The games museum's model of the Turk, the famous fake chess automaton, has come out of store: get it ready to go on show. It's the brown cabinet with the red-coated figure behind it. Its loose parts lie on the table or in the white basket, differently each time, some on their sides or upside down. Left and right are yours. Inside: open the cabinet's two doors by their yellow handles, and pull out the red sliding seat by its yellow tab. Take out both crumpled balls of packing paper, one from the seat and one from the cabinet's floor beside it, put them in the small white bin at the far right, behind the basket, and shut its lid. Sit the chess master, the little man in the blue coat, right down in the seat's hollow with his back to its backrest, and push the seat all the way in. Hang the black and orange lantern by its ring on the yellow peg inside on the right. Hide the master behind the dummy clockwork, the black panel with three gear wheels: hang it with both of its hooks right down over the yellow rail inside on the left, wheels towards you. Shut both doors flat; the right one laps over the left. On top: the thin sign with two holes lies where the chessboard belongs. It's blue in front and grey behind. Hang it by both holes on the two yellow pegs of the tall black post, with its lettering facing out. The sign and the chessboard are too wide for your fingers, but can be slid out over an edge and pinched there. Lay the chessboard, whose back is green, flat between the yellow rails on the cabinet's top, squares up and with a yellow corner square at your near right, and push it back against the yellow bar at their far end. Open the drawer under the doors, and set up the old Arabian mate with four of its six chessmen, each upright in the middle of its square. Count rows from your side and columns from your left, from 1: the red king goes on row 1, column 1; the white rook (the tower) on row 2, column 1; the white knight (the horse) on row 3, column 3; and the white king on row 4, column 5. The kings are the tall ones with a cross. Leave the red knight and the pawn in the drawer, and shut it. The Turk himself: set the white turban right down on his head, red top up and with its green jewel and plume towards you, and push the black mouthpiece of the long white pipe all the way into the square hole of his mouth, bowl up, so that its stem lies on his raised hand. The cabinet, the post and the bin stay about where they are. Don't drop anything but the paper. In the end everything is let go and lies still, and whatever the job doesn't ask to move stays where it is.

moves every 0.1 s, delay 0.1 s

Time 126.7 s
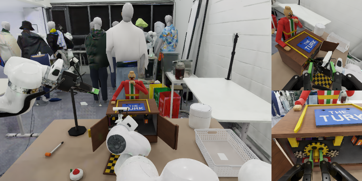C520 R480625464498532595600500502016e521583303 L455570441583544534550467420042e348534315

R499501509
R499501509
R499500505
hold
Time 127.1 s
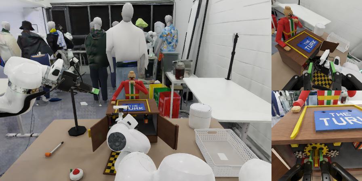C520 R480625468498532595600500502016e520583306 L455570441583544534550467420042e348534315

R499503498
R501505499
R501507500
R501506500
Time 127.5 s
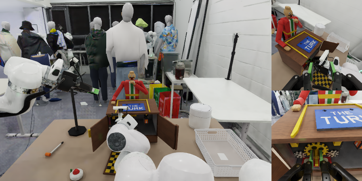C520 R480627467498533594600500502016e520583307 L455570441583544534550467420042e348534315

R500504500
hold
R500500500500500500520
R500500500500500500520
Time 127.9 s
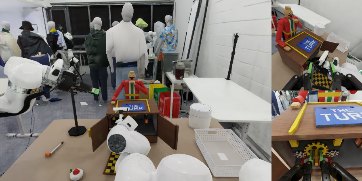C520 R480628467498533594600500502016e519584307 L455570441583544534550467420042e348534315

R500500500500500500520
R500500500500500500512
hold
hold
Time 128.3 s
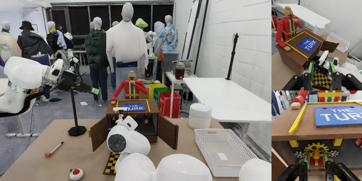C520 R480628467498533594600500502037e520584307 L455570441583544534550467420042e348534315

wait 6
R500497492
R501495485
R502492476
R503493475
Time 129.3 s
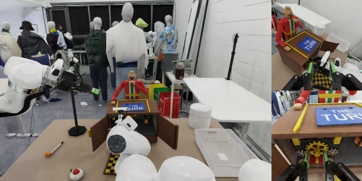C520 R480626462497533595600500503037e521583303 L455570441583544534550467420042e348534315

R502493479
R502497490
R502497493
R501497493
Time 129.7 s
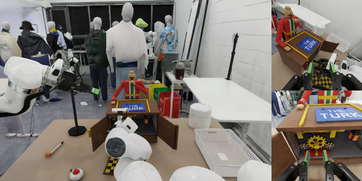C520 R480624457498533595600499503037e523582296 L455570441583544534550467420042e348534315

R501496489
R502497489
R502498492
R501498493
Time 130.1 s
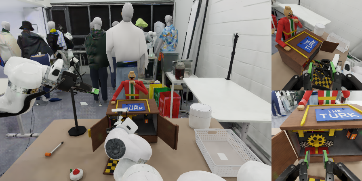C520 R480623453498533595600499503037e525581293 L455570441583544534550467420042e348534315

R501498493
R501497492
R502498495
R501499498
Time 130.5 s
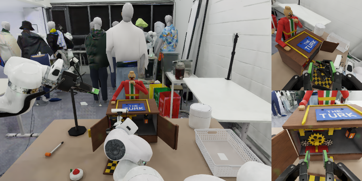C520 R480622451498533595600499503037e526580291 L455570441583544534550467420042e348534315

hold
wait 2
R515487500493494492500 L495508500505509508500
R530474501487487484500 L490517500510517516500
R541468500482483482500 L484523503510520518500
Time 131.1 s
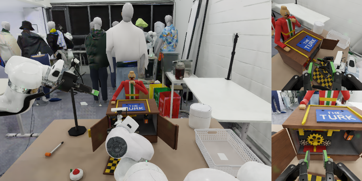C520 R486617451495540591599488511037e533568295 L453574441581552527542480412042e350533317

R540474498482482481500 L484524504509520517500
R534485492484482480500 L485527503508521517495
R536489490484482481500 L484526504507521517495
R538492492484481482500 L484527503506521517495
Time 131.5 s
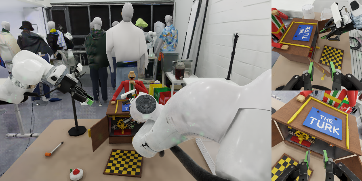C520 R500609451488561578587469538037e554535306 L447584442573567513520498402039e354530322

R539493493485480482500 L483528502505521516500
R528494493488483487500 L483528501503522515500
R519493493492487493500 L483526501502522515500
R515495495493488495500 L482520502501521515500
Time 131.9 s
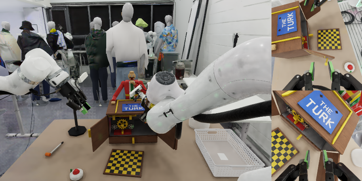C520 R514607449485578561566462564037e577523315 L440596442557582497487506401037e361527331

R517497496493488494500 L481515502500521515500
R515496498492487495500 L489517499499515510500
R513495498493487496500 L499523498498508505500
R514495498493487497500 L504522496499505502500
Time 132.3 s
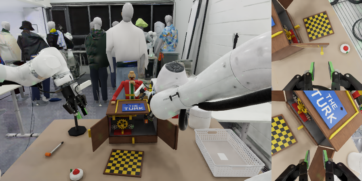C520 R521606448482585550550464578037e585521316 L434604441539591485462501408037e370524339

R515496498493487497500 L502515499500504501500
R519493497490481497500 L502505500
R524491498488475496500
R529490499487473498500
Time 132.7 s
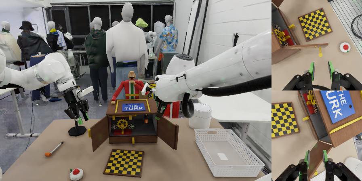C520 R529604447477591534527472592037e590520318 L435610440536592482458499409037e373524340

R530492499487473499500
R532495499488472501500
R535495500489472502500
R537499500489473505500
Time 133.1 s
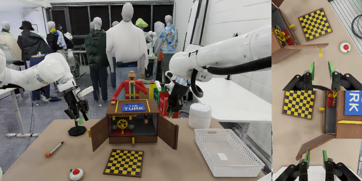C520 R545601446469595503482491598037e594520328 L435610441537591482458499409037e373524340

R539500500489474507500
R524511499492482507500
R508520497495489504500
R496521494498493502500
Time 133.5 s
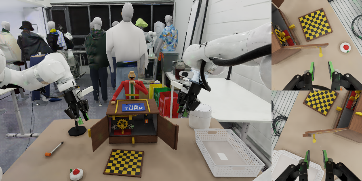C520 R557604445464592483457499590037e595521338 L435610441537591482458500409037e372524340

R500514497499495501500
R502504500
R500501499
hold
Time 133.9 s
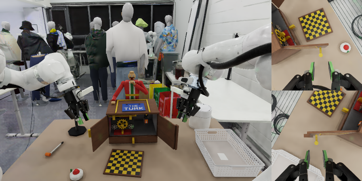C520 R557609444464591480452500588037e595521341 L435610441537591483458500409037e373524340

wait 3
R494513496 L506513498
R489527494 L511526495
R486534494 L514533494
R488530495 L512529496500499500500
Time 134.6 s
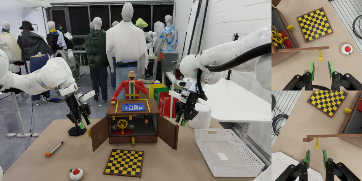C520 R554616442464591479452501587037e594521341 L438617439537591482458499409037e374524341

R492519497 L508519498
R494515498 L505514499
R497507500501500501463 L503506500500500500464
R499503501500500501463 L501502500500500500464
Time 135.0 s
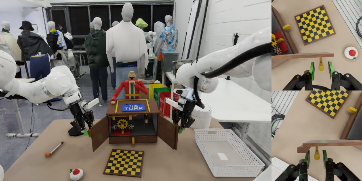C520 R551624440464591480452500587035e593521342 L441624438537591482458499409035e377524343

R500499501500500500466 L499500501500500500467
R500499501500500500475 L499500501500500500476
R500500500500500500485 L499500501500500500485
R500500500500500500486 L499500500500500501486
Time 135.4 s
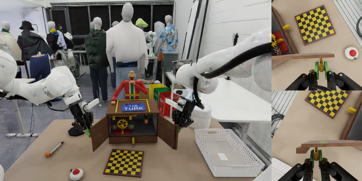C520 R550624441463591480452500588014e593521343 L441624438537591483458500409014e377524342

R500500500500500500486 L499500500500500501486
R500500500500500500486 L499500500500500501486
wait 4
L507500495500491500490
L514500491500483500490
L519500489502481499490
L520500490502481499490
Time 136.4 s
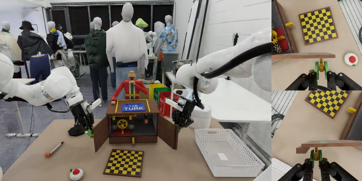C520 R550624440463591480452500588014e593521343 L445624436538592488474498404015e374524340

L521500492501481500490
L521500493501481500490
L521500495501481499490
L522500496501481499490
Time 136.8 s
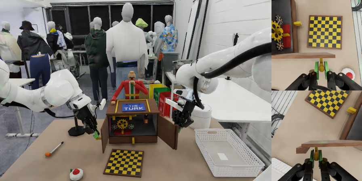C520 R550624440463591480452500588014e593521343 L453624432540592499502498400014e371524335

L522500498501481500490
L522500499501481500490
L522500501501481500490
L522500503502481500490
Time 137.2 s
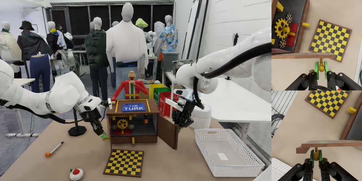C520 R550624440463591480452500588014e593521343 L461624431539592511531498405014e375523332

L522500504501481500490
L521500506501481500490
L520500507501482500490
L520500509501481501490
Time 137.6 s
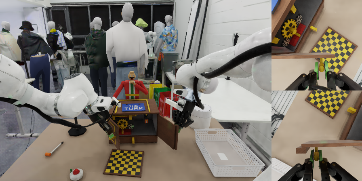C520 R550624440463591480452500588014e593521343 L470625433534592522556498417014e382522332

L519500510501481501490
L518500511501481501490
L517500513501481500490
L516500514501481500490
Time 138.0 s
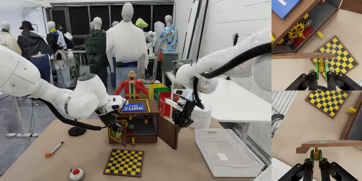C520 R550624440463591480452500588014e593521343 L478625438525592531580499440014e392521335

L515500515501481500490
L514500516501481501490
L513500517501481501490
L512500518500481501490
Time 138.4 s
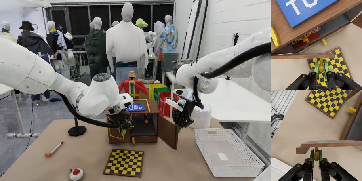C520 R550624440463591480452500588014e593521343 L484625444515592538594499465014e400522340

L510500518500482500490
L509500519500482500490
L507500517501484500490
L505500515501486501490
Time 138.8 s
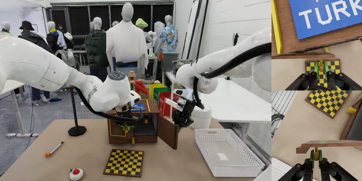C520 R550624440463591480452500588014e593521343 L487625450506592540599499489014e406524345

L504501512500490501490
L503501510500491501490
L502501506500496500520
L501501502500499500520
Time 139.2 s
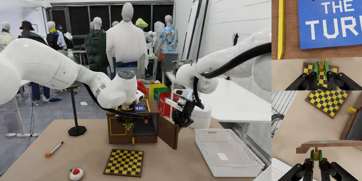C520 R550624441463591480452500588014e593521343 L489625455498592540600500504015e410526349

L501501501500501499520
L502499499500501499512
L503498498
L502499498
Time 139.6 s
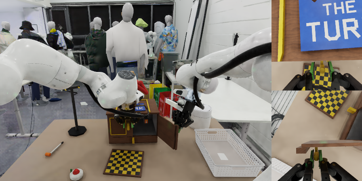C520 R550624441463591480452500588014e593521343 L489625455498592540600500504035e411526349

L501500498
hold
hold
hold
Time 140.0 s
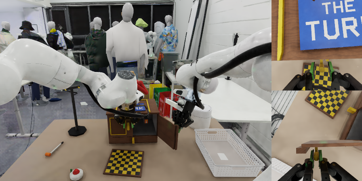C520 R550624441463591480452500588014e593521343 L489625455499592540600499504035e410526349

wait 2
L501488495
L501478491
L499480491
L499486493
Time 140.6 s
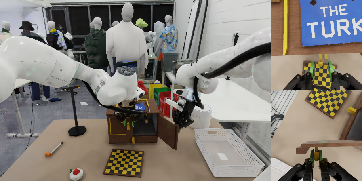C520 R550624441463591480452500588014e593521343 L489618452499592540600499504035e408525346

L501491495
L501487494
L499487495
L499492496
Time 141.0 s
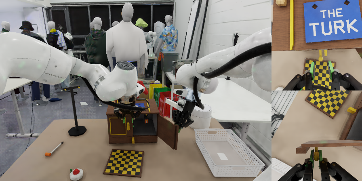C520 R550624441463591480452500588014e593521343 L489614450499592540600499504035e407524344

L500494497
L501493497
L500493497
L500493497
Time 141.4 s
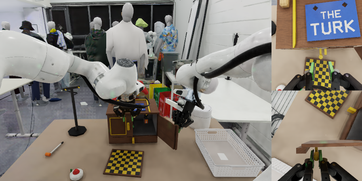C520 R550624441463591480452500588014e593521343 L489611449499592540600499504035e405523343

L500495497
L500497499
hold
hold
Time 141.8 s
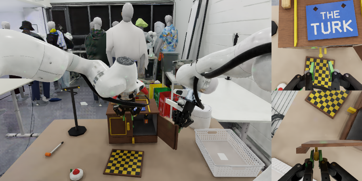C520 R550624441463591480452500588014e593521342 L489610448499592540600499504035e404523342

hold
R495500496500506500490 L487494496
R491500493500512500490 L474489492
R488500491501514500490 L466485488
R488500492501513500490 L467486488
R487500493500513500490 L470489489
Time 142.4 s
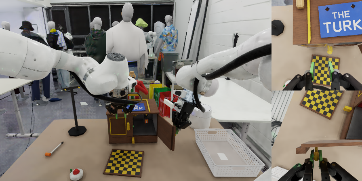C520 R547624438461591486466500594014e594520337 L479605445499592540600499504035e397521336

R487500493500513500490 L471489490
R487500494501513500490 L469487490
R486500494501513500490 L469487490
R486500495501513500490 L469488490501501501500
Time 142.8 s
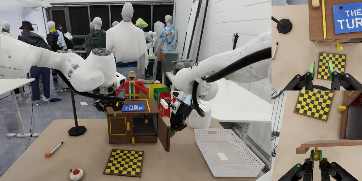C520 R541624435459591494487500599014e594520331 L465599441499592540600499504035e386521327

R486500496500513500490 L470488489
R485500496500513500490 L469487489
R486500497501513500490 L469487491
R485500498501513500490 L469487490
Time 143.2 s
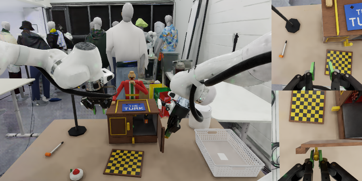C520 R536624433459591502507501600014e593520326 L452593437499592540600500503035e376523319

R485500499501513500490 L469488490
R485500499500513500490 L469488490e484508476
R483500500501516501490 L481493494e492505484
R480500501501518501490 L496499498
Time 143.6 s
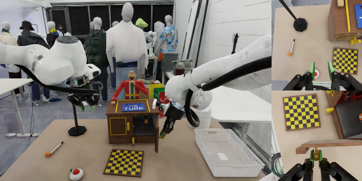C520 R531624433460591509524501597014e592520323 L442589433499591541600500503035e370525312

R479500503501519500490 L504502500
R479500504500519499490 L502501501
R479500506500520499490
R480500507500520500490
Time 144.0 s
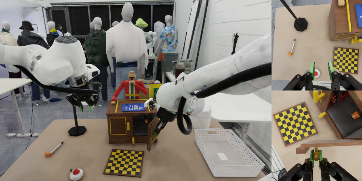C520 R522624434464591521551501586014e590520322 L442589433499591540600500503035e370525311

R481500509500519500490
R481500510500519499490
R482500512500520499490
R482500513501519499490
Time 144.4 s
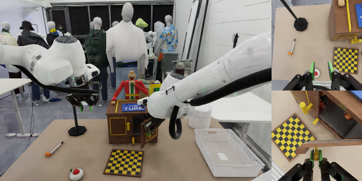C520 R514624438471591530573501568014e586520325 L442589433499591540600500503035e370525311

R484500514501519500490
R484500515500519500490
R485500517500520500490
R486500518500520499490
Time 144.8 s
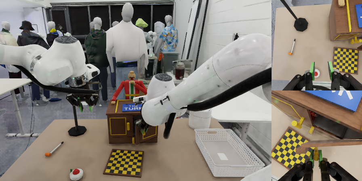C520 R508624444481591537590501544014e583521332 L442589433499591541600500503035e370526311

R488500519500519499490
R490500519500519499490
R492500517500516499490
R494500515500514499490
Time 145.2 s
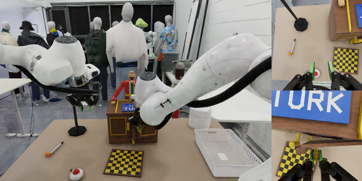C520 R504624451492591540598501517014e584523344 L442589433499591541600500503035e370526311

R496500512500511500490
R496500511501510500490
R498500507501505500520
R499500503500501499520
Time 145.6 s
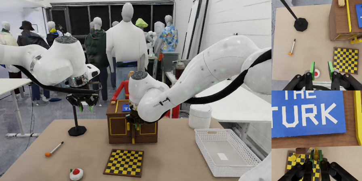C520 R502624455499591541600500501014e585525353 L442589433499591541600500503035e370526311

R500500501500500500520
R499501500500500500512e496500498
hold
hold
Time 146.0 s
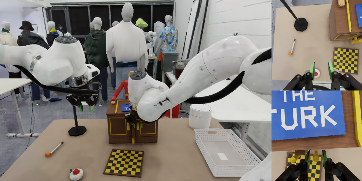C520 R502624456499591541600500501034e585525353 L442589433499591541600500503035e370526311

hold
hold
hold
hold
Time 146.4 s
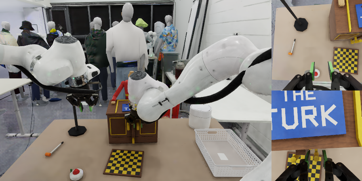C520 R502624456499591541600500502034e584525353 L442589433499591541600500503035e370526311

hold
hold
R500488495
R500478491
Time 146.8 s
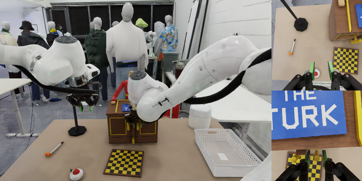C520 R502623456499591541600500502034e584525351 L442589433499591541600500503035e370526311

R501481491
R501488491
R502491495
R501486495
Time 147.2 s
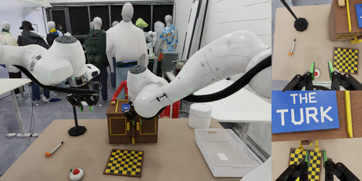C520 R502615453499591541600500502034e583523345 L442589433499591541600500503035e370526311

R500489493
R500494495
R501495498
R502493497
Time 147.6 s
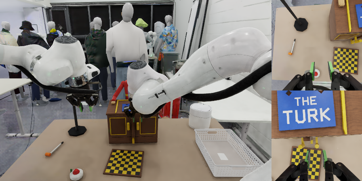C520 R502612451499591542600500502034e583522341 L442589433499591541600500503035e370526311

R501493497
R501493497
R501497498
R500499499
